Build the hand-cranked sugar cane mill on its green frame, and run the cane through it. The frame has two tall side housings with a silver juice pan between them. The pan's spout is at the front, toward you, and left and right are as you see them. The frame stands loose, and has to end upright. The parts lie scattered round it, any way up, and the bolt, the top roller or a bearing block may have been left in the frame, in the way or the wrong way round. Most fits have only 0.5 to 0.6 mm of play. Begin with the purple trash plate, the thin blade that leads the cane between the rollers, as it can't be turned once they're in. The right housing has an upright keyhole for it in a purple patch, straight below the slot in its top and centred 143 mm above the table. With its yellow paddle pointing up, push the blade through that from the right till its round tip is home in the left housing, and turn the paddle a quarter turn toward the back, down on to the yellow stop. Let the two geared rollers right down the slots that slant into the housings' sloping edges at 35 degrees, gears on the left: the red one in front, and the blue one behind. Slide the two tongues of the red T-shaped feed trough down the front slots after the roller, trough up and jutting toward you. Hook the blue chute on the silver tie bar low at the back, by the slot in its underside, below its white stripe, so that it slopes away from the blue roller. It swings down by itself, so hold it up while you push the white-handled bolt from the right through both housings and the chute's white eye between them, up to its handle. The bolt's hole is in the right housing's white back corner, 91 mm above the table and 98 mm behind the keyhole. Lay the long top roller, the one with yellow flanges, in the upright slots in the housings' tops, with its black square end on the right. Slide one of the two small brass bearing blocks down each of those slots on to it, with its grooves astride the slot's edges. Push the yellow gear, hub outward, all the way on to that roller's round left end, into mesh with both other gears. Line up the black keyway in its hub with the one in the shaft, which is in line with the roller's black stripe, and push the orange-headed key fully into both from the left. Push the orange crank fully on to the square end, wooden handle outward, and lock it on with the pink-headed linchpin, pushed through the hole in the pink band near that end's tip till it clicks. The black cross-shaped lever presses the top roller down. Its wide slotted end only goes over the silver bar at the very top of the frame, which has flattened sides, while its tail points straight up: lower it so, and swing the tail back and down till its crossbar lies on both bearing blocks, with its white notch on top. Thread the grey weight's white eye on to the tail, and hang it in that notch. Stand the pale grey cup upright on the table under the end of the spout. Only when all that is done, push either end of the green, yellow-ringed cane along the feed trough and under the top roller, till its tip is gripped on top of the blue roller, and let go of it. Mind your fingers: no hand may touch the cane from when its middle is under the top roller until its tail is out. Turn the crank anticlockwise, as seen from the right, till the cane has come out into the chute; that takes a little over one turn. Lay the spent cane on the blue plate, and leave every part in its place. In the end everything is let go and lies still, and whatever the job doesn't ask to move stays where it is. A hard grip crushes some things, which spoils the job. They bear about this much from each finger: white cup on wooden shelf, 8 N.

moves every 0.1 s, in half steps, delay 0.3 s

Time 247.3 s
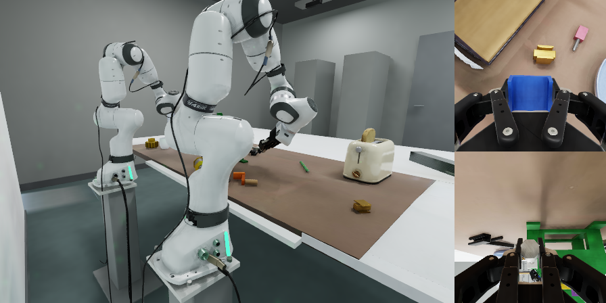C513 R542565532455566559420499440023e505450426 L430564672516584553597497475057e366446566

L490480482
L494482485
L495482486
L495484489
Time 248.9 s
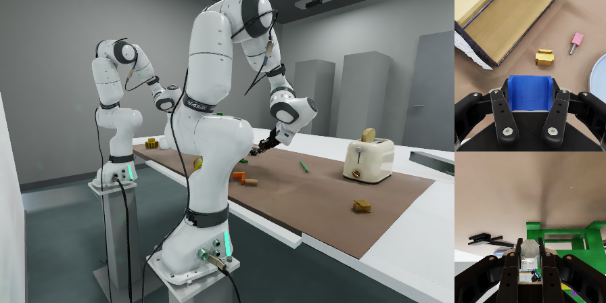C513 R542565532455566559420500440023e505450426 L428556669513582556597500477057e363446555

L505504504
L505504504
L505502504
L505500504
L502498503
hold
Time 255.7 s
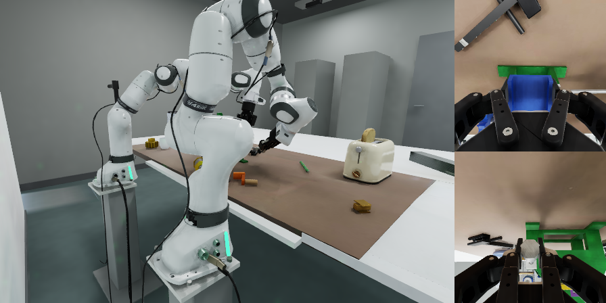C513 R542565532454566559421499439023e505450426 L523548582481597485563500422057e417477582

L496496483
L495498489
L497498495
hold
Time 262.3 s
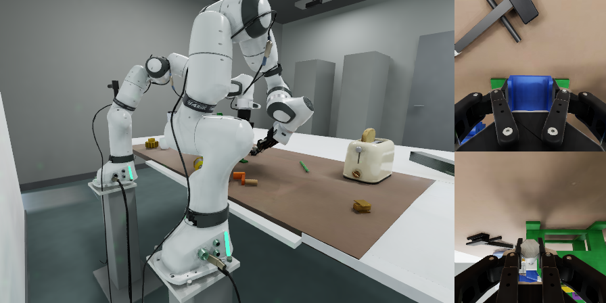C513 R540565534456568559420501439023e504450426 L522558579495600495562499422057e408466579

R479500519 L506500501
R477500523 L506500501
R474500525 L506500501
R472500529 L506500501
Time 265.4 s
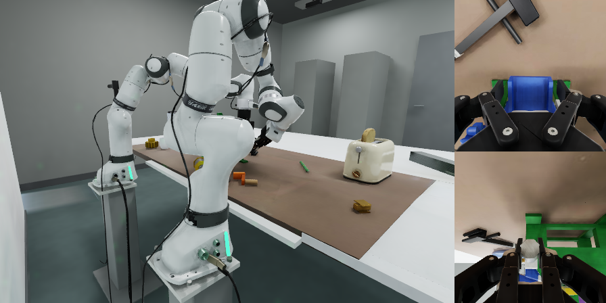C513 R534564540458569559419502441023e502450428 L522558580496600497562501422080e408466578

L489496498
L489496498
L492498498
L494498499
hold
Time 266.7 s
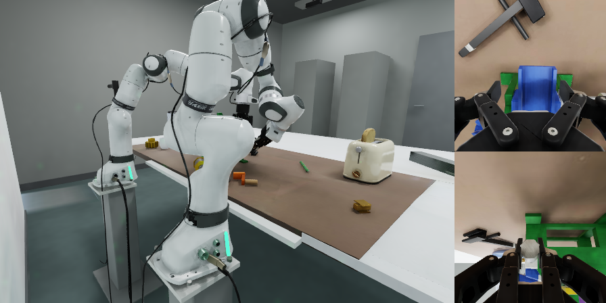C513 R534564540458569559419501441023e502450428 L520551581494600500562503422083e405464577

L426438573494504499500
L421440569494504499500
L443458544494504499500
L466476521493504497500
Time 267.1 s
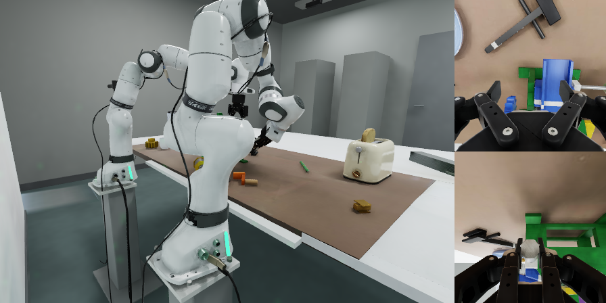C513 R534564540458569559419501441023e502450428 L514538589494600500563504423083e399459577

L488494501493504497500
L500506493494504499500
L505508494494504499500
L507506495493504497500
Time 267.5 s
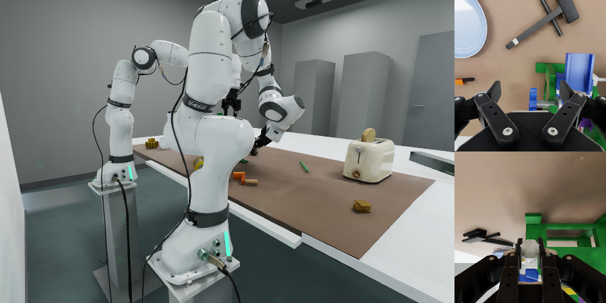C513 R534564540458569559419501441023e502450428 L504529598494600500564504423083e391454575

L508502497493504497500
L507502500
L508500504
L508500502
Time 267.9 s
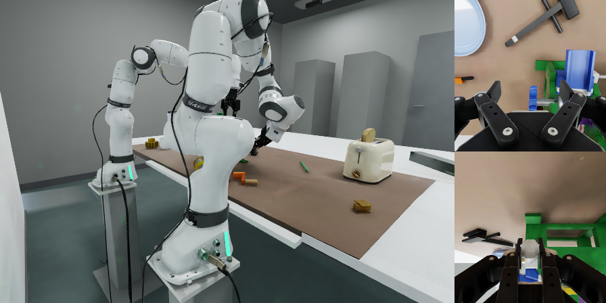C513 R534564540458568559419501441023e502450428 L503530598493600499563503422083e390454575

L507502500
L506502498
L506502498
L504502499
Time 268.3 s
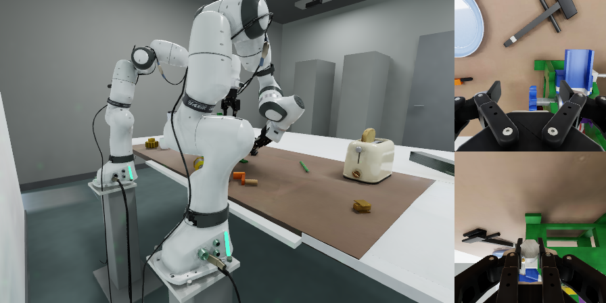C513 R534564540458568559419501441023e502450428 L503530598494600497562501422083e390454575

L504502499
hold
hold
hold
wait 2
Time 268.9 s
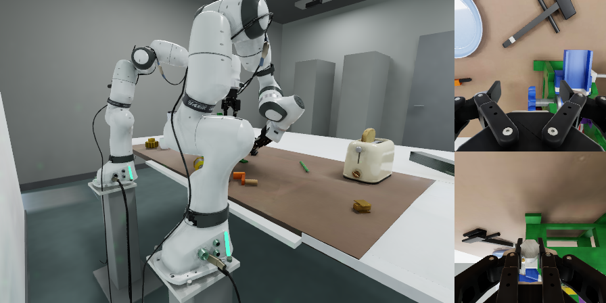C513 R534564540458568559419501441023e502450428 L504530597495600497562501422083e390454575

hold
hold
hold
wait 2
R499502506
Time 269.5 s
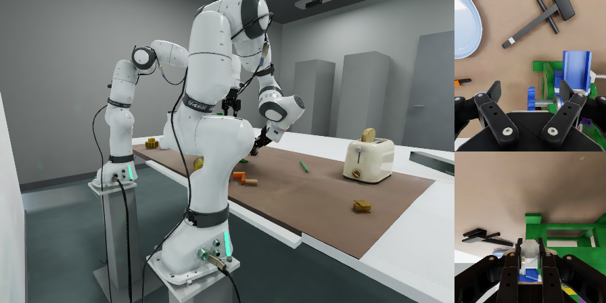C513 R534564540458568559419501441023e502450428 L504530598495600497562501422083e390454576

R498502511498502501490
R497502514
R494502519
R490502524
R489502527
R484502530
R483502531
R483502531
R481502532
R481502535
R479502534497504502490
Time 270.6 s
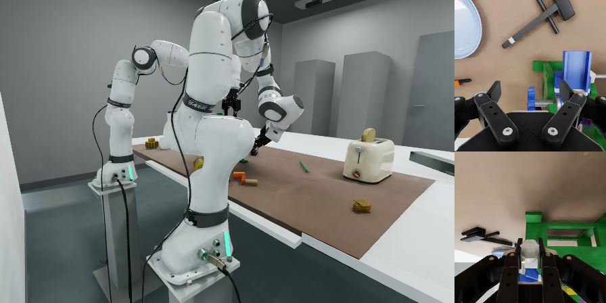C513 R534564542457568559420502440023e502450428 L504530598495600497562501422083e390455576

R479502536497506502490
R477502537497506502490
R479502536497506502490
R481502535
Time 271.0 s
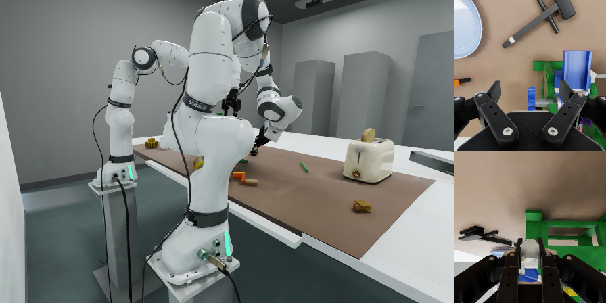C513 R533564543457568559420502440023e502451429 L504530598495600497562501422083e390455576

R481502535
R481502532
R479502534
R481502535
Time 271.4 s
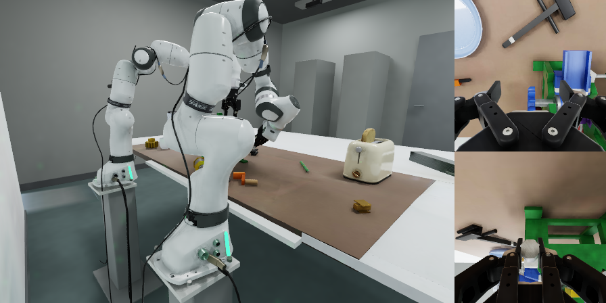C513 R531564545457568559420501440023e502451430 L504530598495600497562501422083e390455576

R479502534
R481502535
R481502535
R481502532
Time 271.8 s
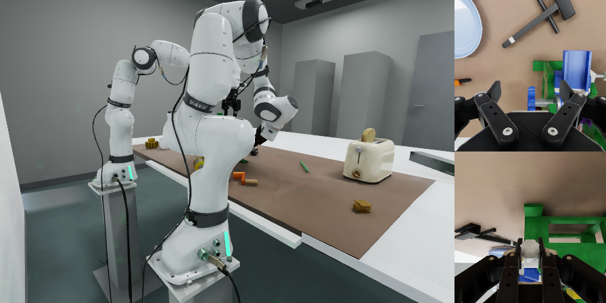C513 R529565548457568559420501440023e502451431 L504530598495600497562501422083e390455576

R481500532
R479498534
R480498531
R477496533499504503490
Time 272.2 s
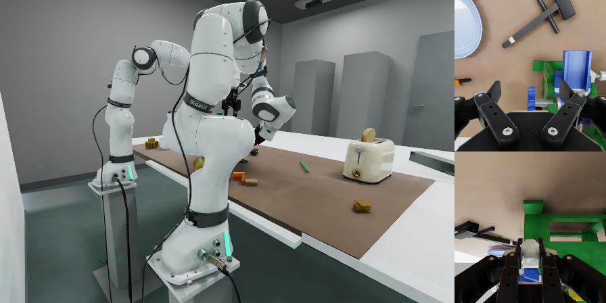C513 R527565550457568559420501440023e502452432 L504530598495600497562501422083e390455576

R475494534
R473494535
R471492535501502504490
R471490535
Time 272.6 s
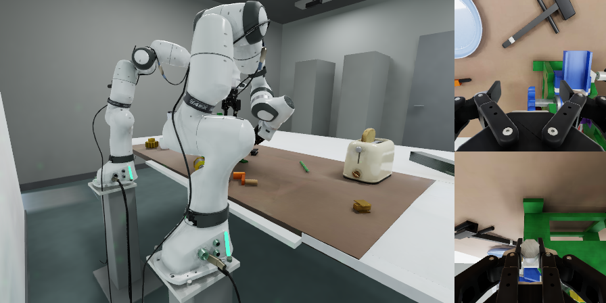C513 R527565551457569559420501440023e502452433 L504530598495600497562501422083e390455576

R471490532
R473490528
R477490526
R477490523
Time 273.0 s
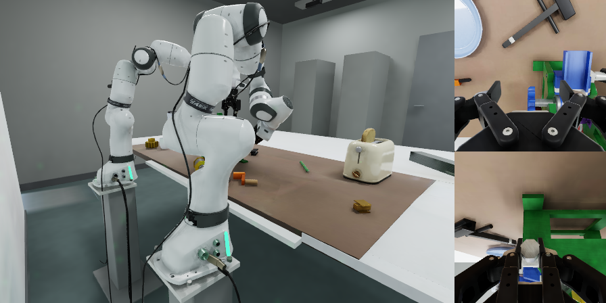C513 R525565553456568559420501440023e502452434 L504530598495600497562501422083e390455576

R477490523
R477490523
R477490523
R477490523
R477490523
R494496512500502500490
R510502500
R510502500500502500525
R510502500500502500526
R509502499500502500526
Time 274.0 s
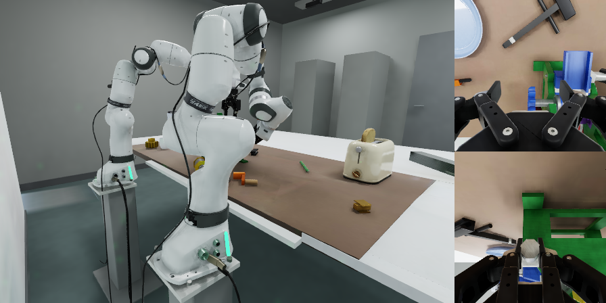C513 R525565553456568559420500440023e502452434 L504530598495600497562501422083e390455576

R509502499500502500518
R509502499
R507502500
R504502499
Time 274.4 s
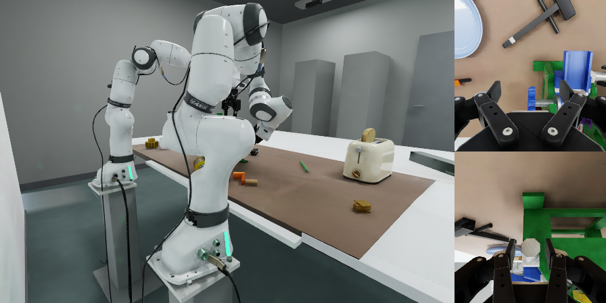C513 R525564553456568559420501440046e502452434 L504530598495600497562501422083e390455576

hold
hold
hold
hold
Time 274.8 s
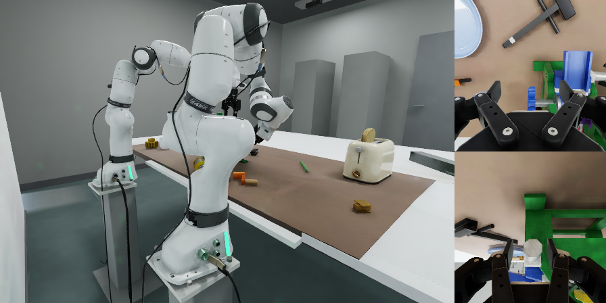C513 R526565553456568559420500440048e502452434 L504530597495600497562501422083e390454575

hold
R506492491 L482488478502506499500
R513480484 L468474457502514499500
R521470474 L451462436502520499500
R516470474 L450464445502518499500
R518456459498496497500 L440462441499520498500
R518448444495492493500 L435464438496524498500
R520440430492490491500 L431464428494526499500
R514448435493494493500 L441472439493522497500
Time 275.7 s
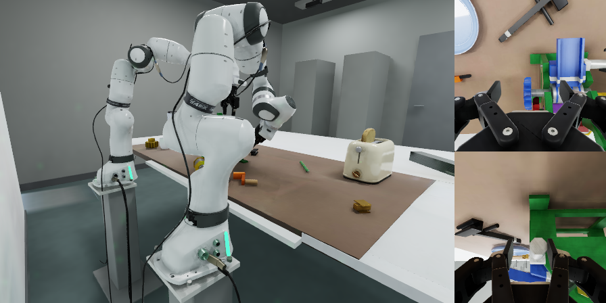C513 R529563552457567560419501441048e502452433 L502525591494600500557503418083e387452572

R510452426489490488500 L439472435493522497500
R505456416484486484500 L437474429493526497500
R504456407481482479500 L432472423493528497500
R500462422484486484500 L444478436493524497500
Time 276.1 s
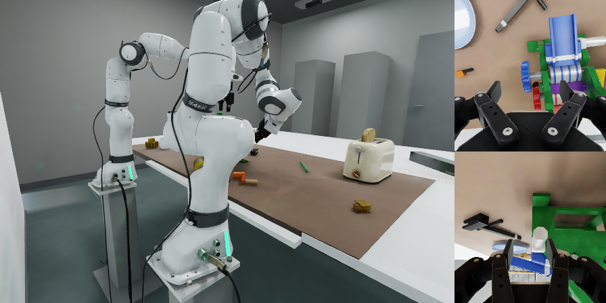C513 R533557548457569559421503439048e502450429 L496520583494600501550504414083e381450567

R502460418486486483500 L442478433493526497500
R504462415482484481500 L440480430493530497500
R510460406480482478500 L435480419492534498500
R506466421483486482500 L446486435493526497500
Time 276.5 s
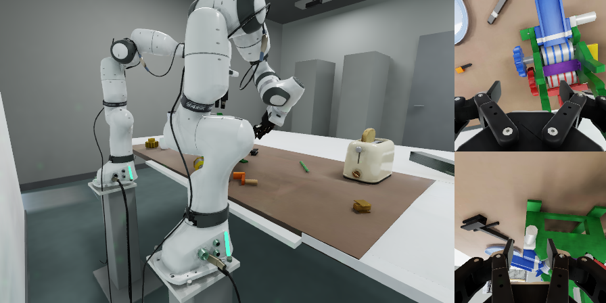C513 R536551540459575551426505433048e499448422 L490516574494600502541504409083e374448561

R508462419485486481500 L445486431493528497500
R510462413482484478500 L443488428492532496500
R513460406480482475500 L440488420491536497500
R516452399479482473500 L437490415491540497500
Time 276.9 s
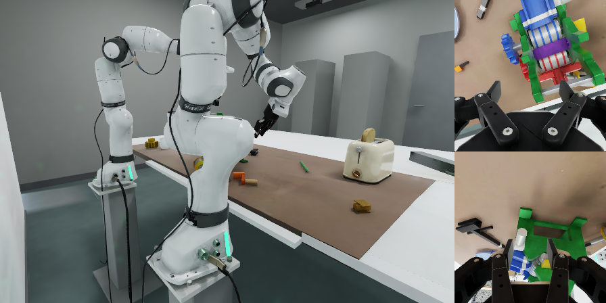C513 R538546532462582543433507426048e497446416 L483512565494600502528504404083e368447556

R518446395480480470500 L436492410492544496500
R516450404481482472500 L440496420493540497500
R518448403481482472500 L443500420493540497500
R520450402480480470500 L447504423493542497500
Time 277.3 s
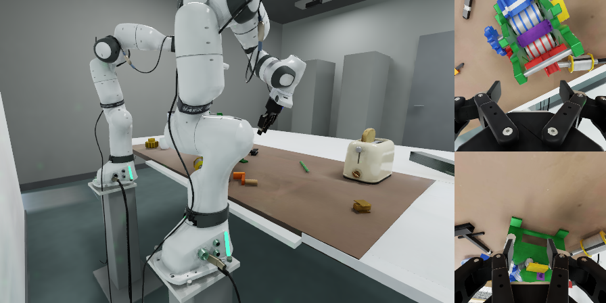C513 R541540521468589531442508419048e493445409 L477509553494600503511503401083e361447551

R520454409481482472500 L451508429491540497500
R521450408480482470500 L454512430491540497500
R523448406478480469500 L455516431491542497500
R522452412481480469500 L460516438491540497500
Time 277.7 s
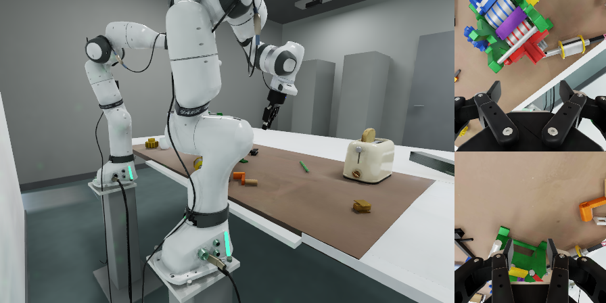C513 R544534509476595521453507412048e489445402 L470508542495600504492504400083e355447548

R524448411481478469500 L464522437492540496500
R528448406481476469500 L470526438492542496500
R525450410482478471500 L475528442491538494500
R518464432487484477500 L477538438489544495500
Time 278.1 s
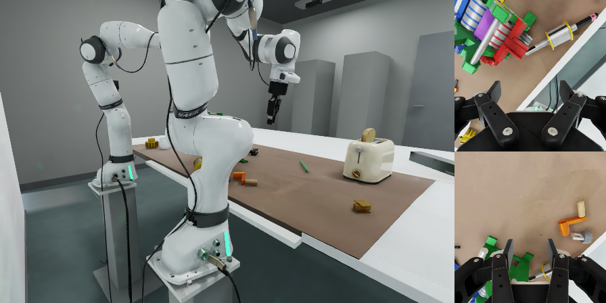C513 R547527498487599510462504408048e485445396 L465509532495600505473503404083e351447546

R510478454491492484500 L477544435489550495500
R508490470494496487500 L482556435489554495500
R507498475495496489500 L485564435491556494500
R507500475496498491500 L490574439489558495500
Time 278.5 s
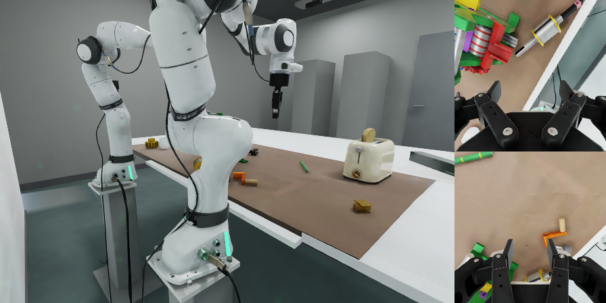C513 R550521489496600503471502404048e481446392 L462513524495600505455503411083e348448546

R509500477496498491500 L496582445489558495500
R505500479497498492500 L505592451489558495500
R499498484 L511598456489556498500
R498498489 L512580468490542500500
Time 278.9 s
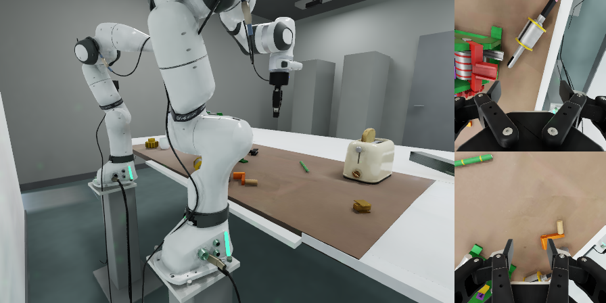C513 R550520488498600502472501404048e480446391 L460521515498600506433503426083e348448546

R497498495 L520582476491538501500
L529586485491538501500
L531586488493538500500
R503502505 L535594495494536499500
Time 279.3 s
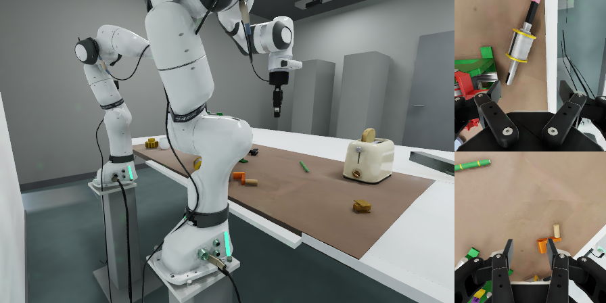C513 R551520486500600500473500404048e479446390 L461532509500600505417503445083e349447546

R503502505 L538598498496536498500
R503502505 L537596501496534498500
R503502505 L530580501496528498500
R503502505 L523570501496522498500
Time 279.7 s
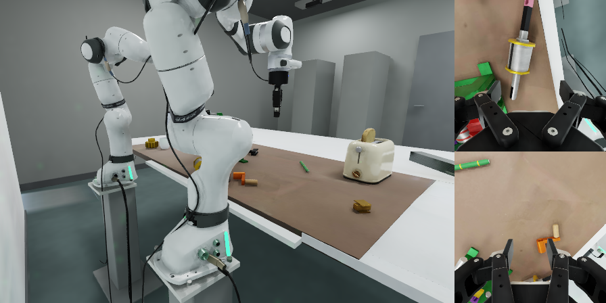C513 R550520485501600501473501404048e478446389 L464543508500600503409501459083e356447548

R503502505 L516558501496516498500
R502502503 L511552502498512497500
R502502503 L509546503498510497500
R502502503 L509540503498510497500
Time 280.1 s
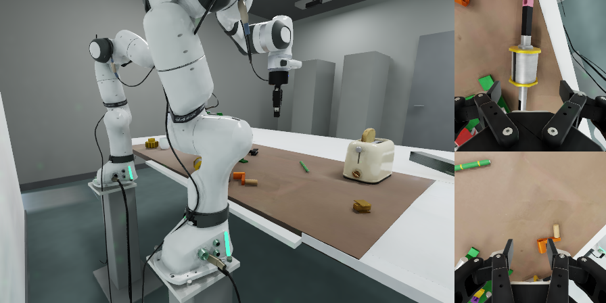C513 R550520485501600501473501404048e478446389 L468554508500600502405501469083e364447550

R502502503 L508536504499508498500
L508532504499508498500
L508532504496506498500
L509532503496506498500
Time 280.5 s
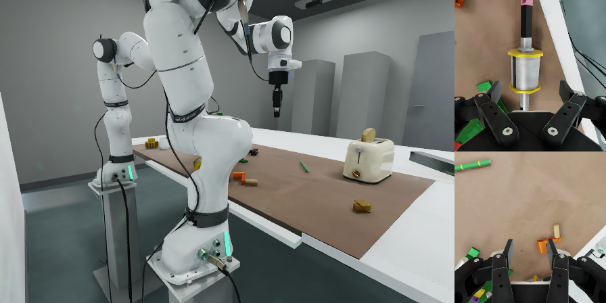C513 R550520485501600501473501404048e478446389 L469559507500600502404501472083e367447550

L509530506498506497500
L507524507498506497500
L506518505
L506514505
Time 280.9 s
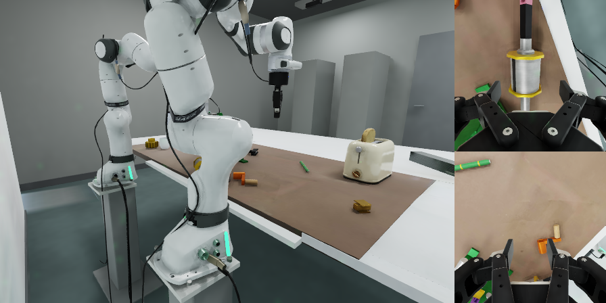C513 R551520486501600501473501404048e479446389 L469562507500600502404501473083e369447551

L506512505
L506512505
L505510507
L503508508
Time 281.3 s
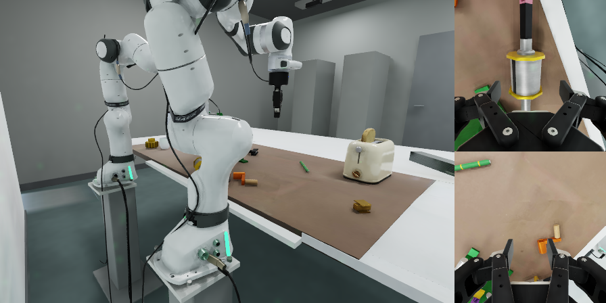C513 R551520486501600501473501404048e479446389 L469564507500600502403501474083e370448551

L502504506
L503500505
hold
hold
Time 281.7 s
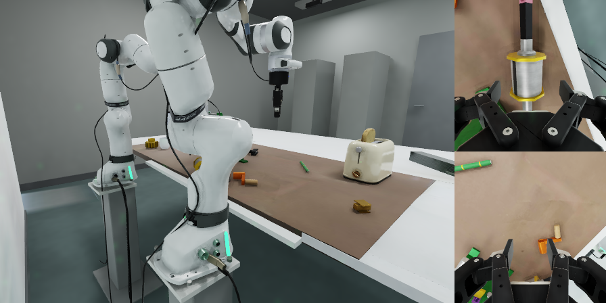C513 R551520486501600501473501404048e479446389 L470565507501600501403502476083e370448551

hold
L499498496
L499498496
L499498496
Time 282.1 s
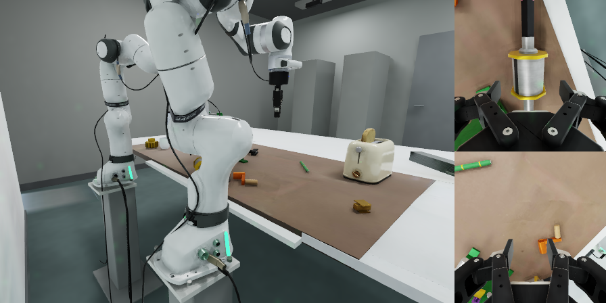C513 R551520486501600501473501404048e479446389 L470565508502600501403502476083e371448551

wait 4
L503522498
L506542498497498502500
L506546498
L506554501
L502554503
L502550503
L501538504
L498532504
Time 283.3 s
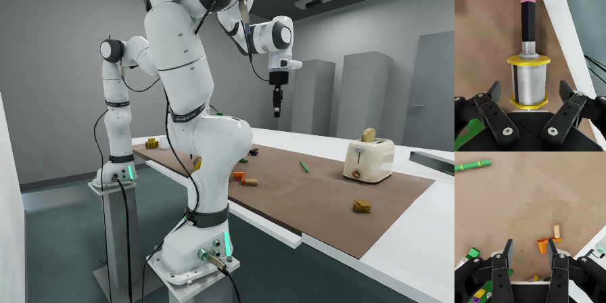C513 R551520486501600501473501404048e479446389 L471569507501600499403500476083e374448552

L497528507504496499500
L497526507504496499500
L497528507504496499500
L497530507504496499500
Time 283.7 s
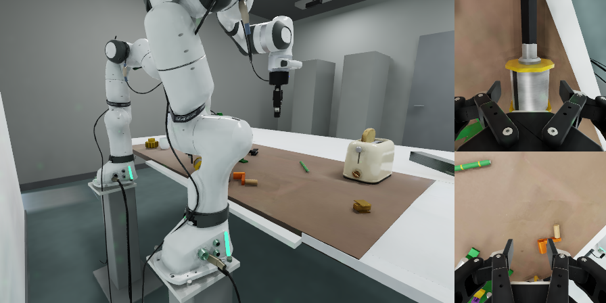C513 R551520486501600501473501404048e479446389 L471575507500600498403499477083e380449553

L497530507503496498500
L497524507
L497518507
L496512508506496498500
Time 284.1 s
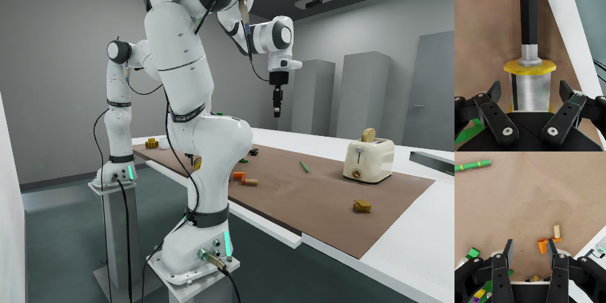C513 R551520486501600501473501404048e479446389 L471577507499600498403499477083e381450554

L497508509506496498500
L496508508504496499500
L496508508
L496508505
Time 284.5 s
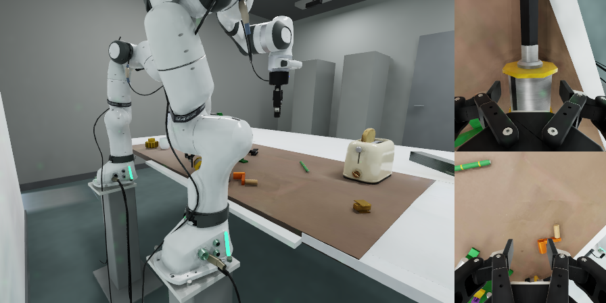C513 R551520486501600501473501404048e479446389 L471579507500600498403499477083e383450554

L498506504
L498504501
hold
hold
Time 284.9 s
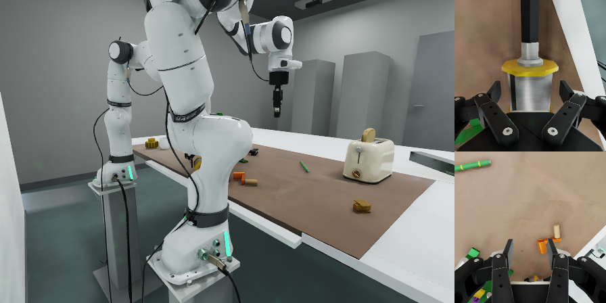C513 R551520486501600501473501404048e479446389 L471580508500600500403500475083e383450554

hold
L502500499500500500460
L500500500500500500460
L500500500500500500460
